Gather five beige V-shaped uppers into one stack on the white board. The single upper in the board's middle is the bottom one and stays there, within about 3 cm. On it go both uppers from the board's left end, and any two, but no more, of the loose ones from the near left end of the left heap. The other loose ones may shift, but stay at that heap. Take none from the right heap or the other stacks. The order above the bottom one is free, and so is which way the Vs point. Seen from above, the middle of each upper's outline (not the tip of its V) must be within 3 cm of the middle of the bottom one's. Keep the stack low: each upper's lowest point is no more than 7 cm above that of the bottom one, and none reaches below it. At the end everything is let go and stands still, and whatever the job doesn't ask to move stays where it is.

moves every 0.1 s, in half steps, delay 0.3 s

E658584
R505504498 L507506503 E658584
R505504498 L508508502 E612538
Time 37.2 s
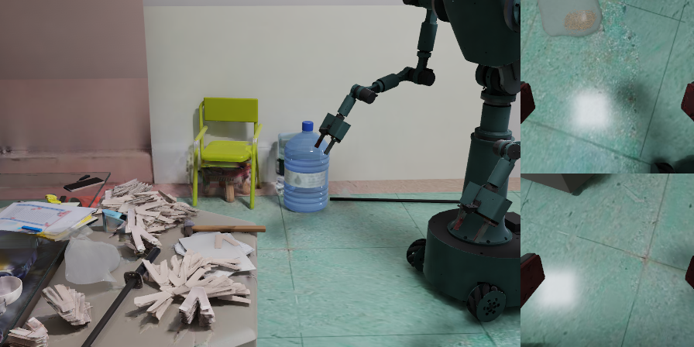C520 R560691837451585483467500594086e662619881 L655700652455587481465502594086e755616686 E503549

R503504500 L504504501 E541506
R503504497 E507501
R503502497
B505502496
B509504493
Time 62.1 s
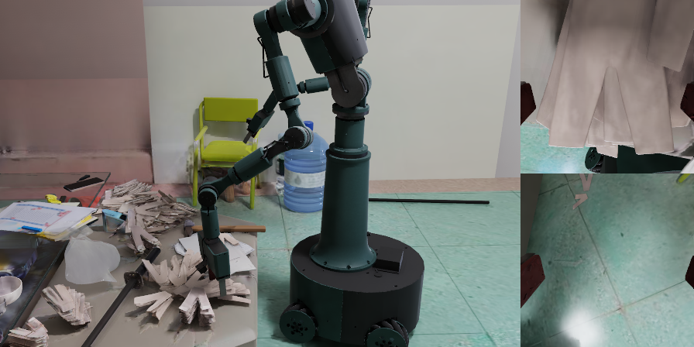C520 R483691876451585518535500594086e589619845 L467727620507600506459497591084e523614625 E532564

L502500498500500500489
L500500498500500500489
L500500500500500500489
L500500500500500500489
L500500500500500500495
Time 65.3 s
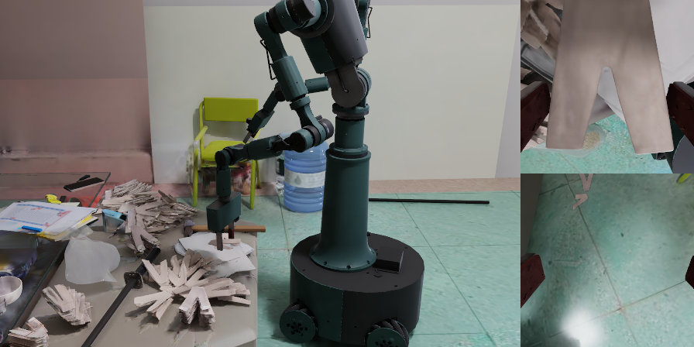C520 R483691876451585518535500594086e589619845 L470716668501600499548501588066e528617633 E532564

L488516622503562505500
L488524599503552505500
L489526585503542505500
L491534547502522502500
L493538515
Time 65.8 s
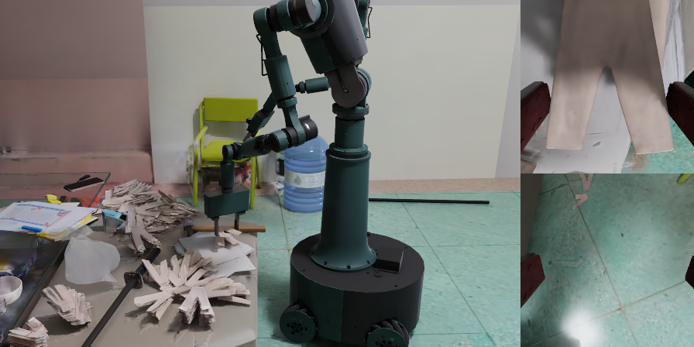C520 R483691876451585518535500594086e589619845 L469721700496600502588502547066e515621645 E532564

L497528504
L498518500
L500510502500500500520
L500502500500500500520
L498500500502500500509
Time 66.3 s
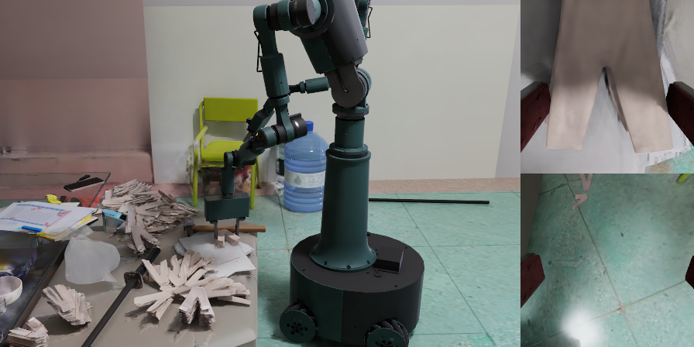C520 R483691876451585518535500594086e589619845 L468730709496600503594503533066e508621654 E532564

hold
hold
hold
hold
hold
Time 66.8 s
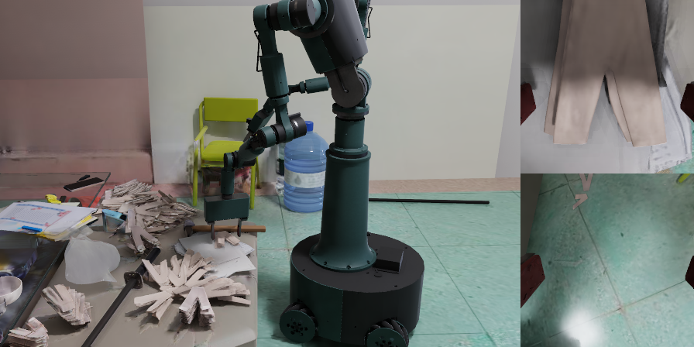C520 R483691876451585518535500594086e589619845 L467731709495600504594503533085e508621654 E532564

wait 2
L500480502
L500462500
L503454470500486500500
L502448442500472500500
L505470403500458498500
L503486383502446500500
L507492373502442500500
L508492375502442500500
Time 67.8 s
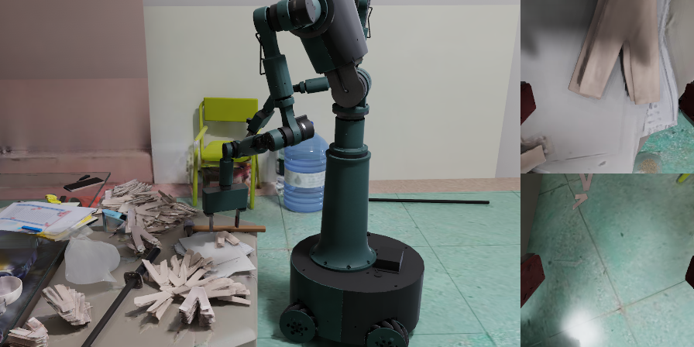C520 R483691876451585518535500594086e589619845 L466719702494600505588503547085e514621645 E532564

L508492375502444500500
L506492375502444500500
L506492375502442500500
L505490373502440502500
L506490377502442502500
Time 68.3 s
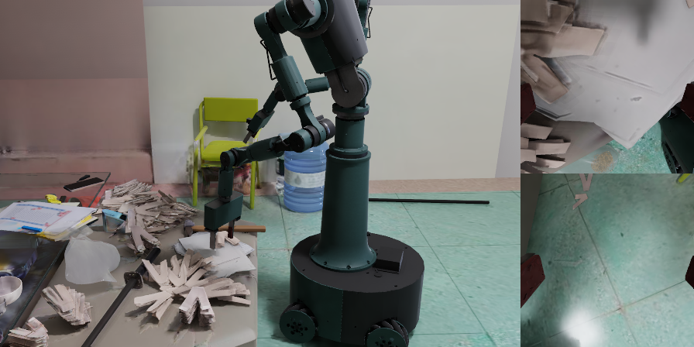C520 R483691876451585518535500594086e589619845 L467717668491600503550502586085e530616630 E532564

L504490377502442502500
L503492391500448502500
L503492403500456502500
L502494431502468502500
L502496456500480500500
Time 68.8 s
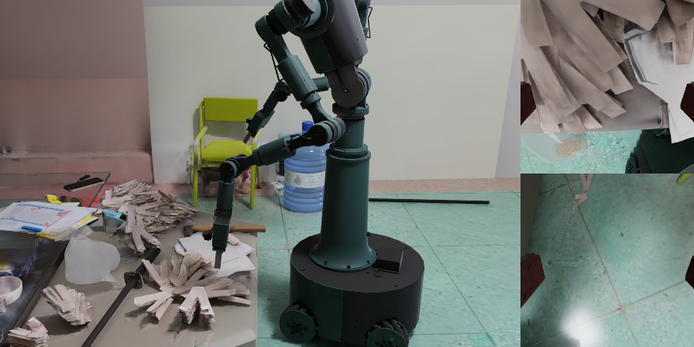C520 R483691876451585518535500594086e589619845 L467714635488599499497500600085e540610623 E532564

L500498480500490500500
hold
hold
hold
L503516494511502496500
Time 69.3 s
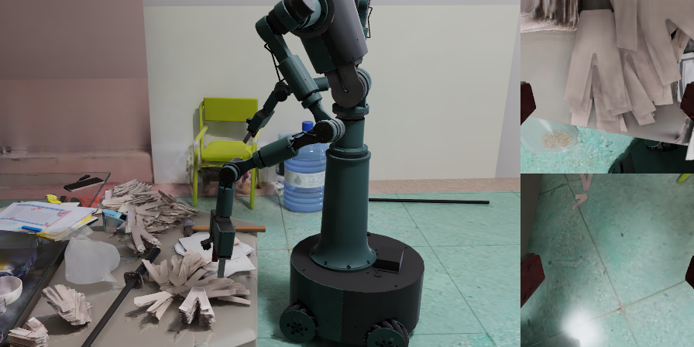C520 R483691876451585518535500594086e589619845 L467713621488599497475500597085e541608621 E532564

L506534491522506490500
L507548485531506485500
L506560487540504483500
L499548494524500488500
L489534502509498497500
L497524506
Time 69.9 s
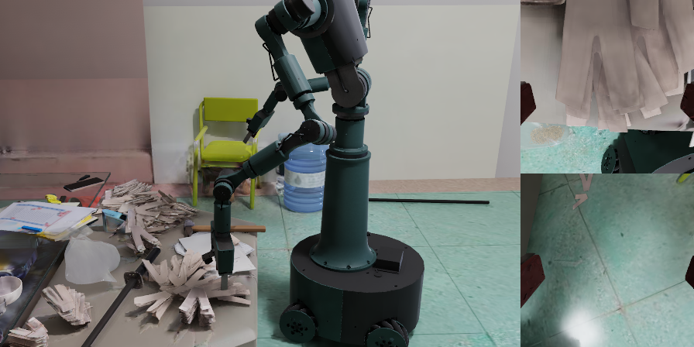C520 R483691876451585518535500594086e589619845 L471722619498599517478483596085e532607612 E532564

L495514505
L499506504
L498500502
hold
hold
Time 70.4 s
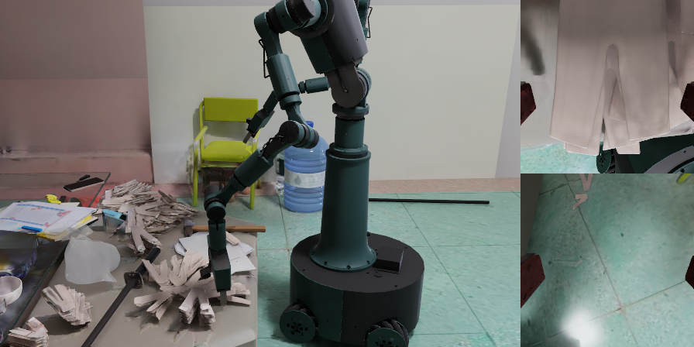C520 R483691876451585518535500594086e589619845 L470729618501597524478477595085e521607610 E532564

L499502506
L498502512
L499502508500500500495
L500500500500500500495
L500500500500500500489
L500500500500500500489
L500500500500500500489
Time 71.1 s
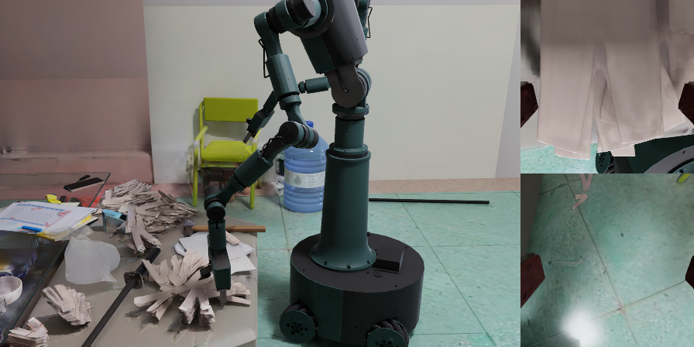C520 R483691876451585518535500594086e589619845 L469730620501597524478477595082e521608611 E532564

L500500500500500500489
L500500500500500500489
L500500500500500500489
L500500500500500500495
L500500500500500500495
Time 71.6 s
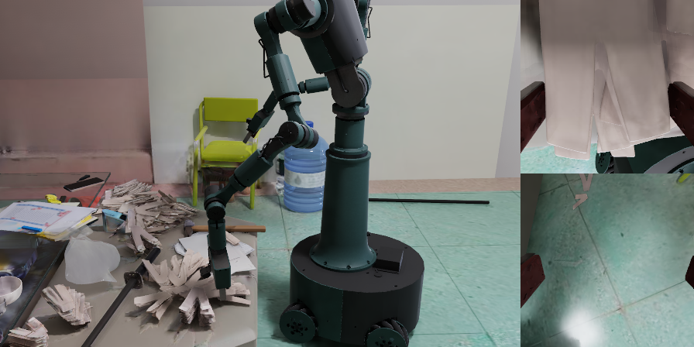C520 R483691876451585518535500594086e589619845 L469730620501597524478477595065e521608611 E532564

L507494495500500500495
L516488493500500500505
L517464495
L517442495
L511446498
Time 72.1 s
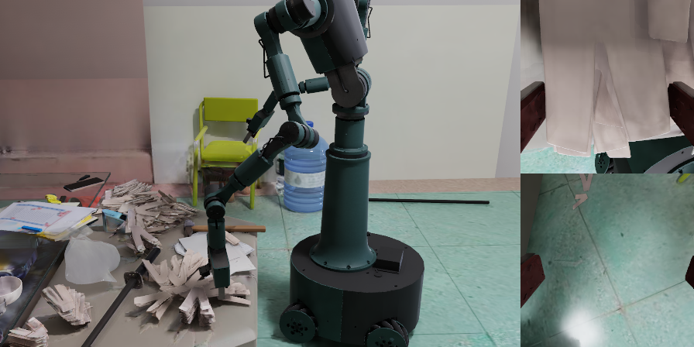C520 R483691876451585518535500594086e589619845 L469729621500597524479476595065e522607610 E532564

L511458498
L506480499
L504496499
hold
hold
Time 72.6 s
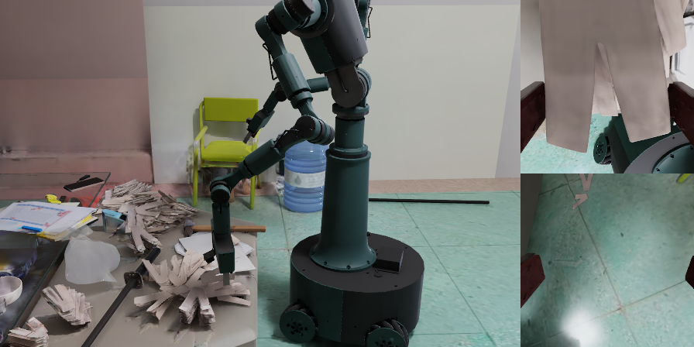C520 R483691876451585518535500594086e589619845 L472717621500597525479476595065e531603606 E532564

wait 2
L499500516498508500500
L498498534498516500500
L495496564496532499500
L494496588494544501500
L493496606496552501500
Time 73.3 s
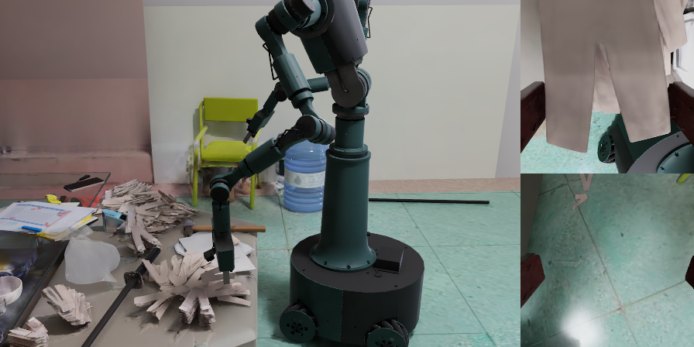C520 R483691876451585518535500594086e589619845 L473716621502597523482478596065e530603606 E532564

L491496616494558501500
L489496618493558503500
L488498620495558505500
L488504622495558505500
L490508620495558505500
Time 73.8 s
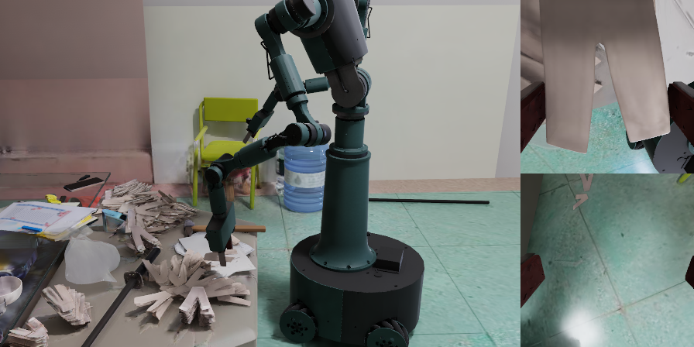C520 R483691876451585518535500594086e589619845 L472716647511598514527483595065e524609612 E532564

L486510619495558505500
L488510622497558506500
L485508623499558506500
L486510621499558508500
L486518601499546506500
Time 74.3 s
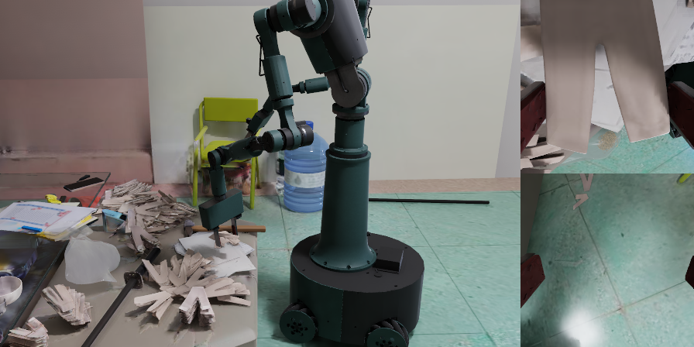C520 R483691876451585518535500594086e589619845 L470718680511599503573489567065e510617629 E532564

L489526583499538504500
L493530548499520504500
L497536514
L497528504
L500520502
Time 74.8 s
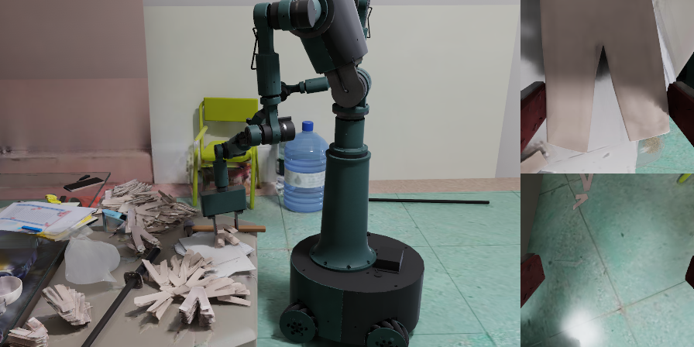C520 R483691876451585518535500594086e589619845 L468724705507600497595494529065e498619650 E532564

L500510502502502500521
L500502502502502500521
L500500500500500500509
hold
hold
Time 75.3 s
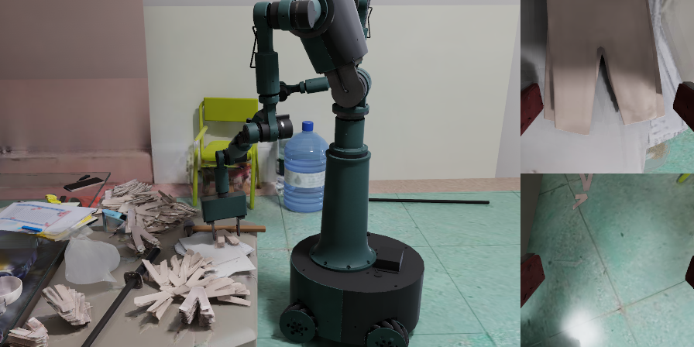C520 R483691876451585518535500594086e589619845 L468729707506600497596495528081e497619655 E532564

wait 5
L500484500
L500468500
L503444496508500503500
L503422494515500507500
L507422483530500514500
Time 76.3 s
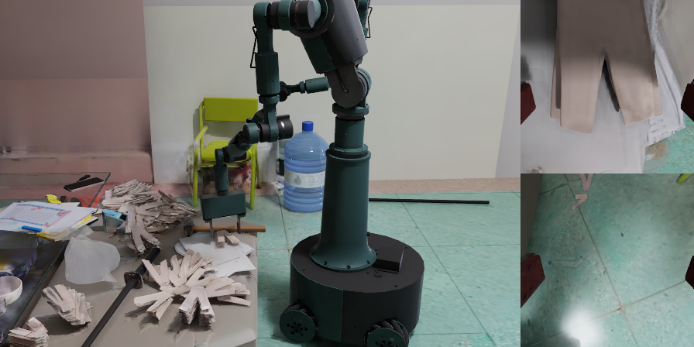C520 R483691876451585518535500594086e589619845 L467727708506600498596495528085e498619652 E532564

L508426479542498518500
L510446479532500514500
L512472480519500509500
L504488491508500503500
L502496498
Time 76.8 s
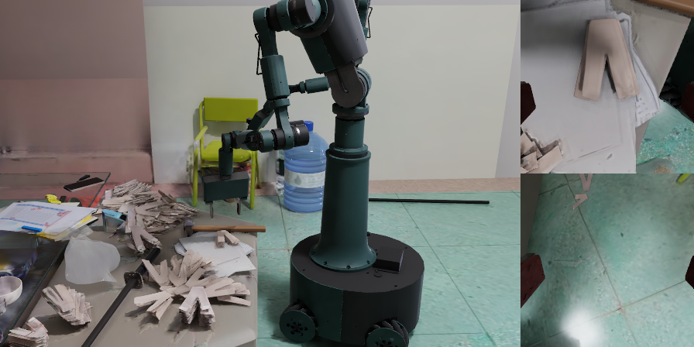C520 R483691876451585518535500594086e589619845 L468707706495597522596499528085e507617630 E532564

hold
hold
hold
hold
hold
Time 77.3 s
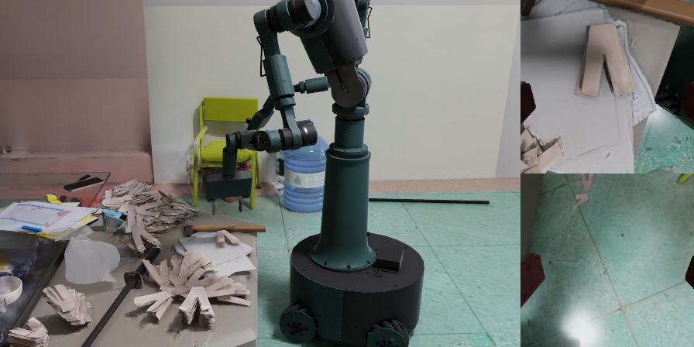C520 R483691876451585518535500594086e589619845 L469704704492595529596499528085e511615623 E532564

hold
hold
hold
hold
hold
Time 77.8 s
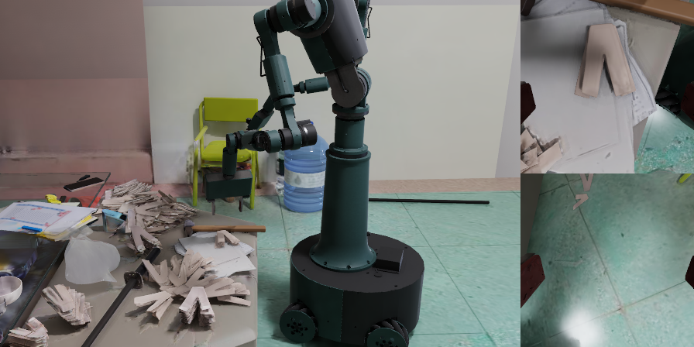C520 R483691876451585518535500594086e589619845 L469704704492596529596499528085e511615623 E532564

hold
hold
hold
hold
hold
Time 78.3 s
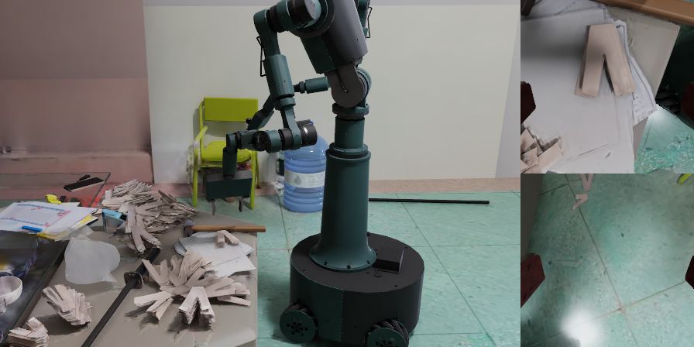C520 R483691876451585518535500594086e589619845 L469704704492596529596499528085e511615623 E532564

done
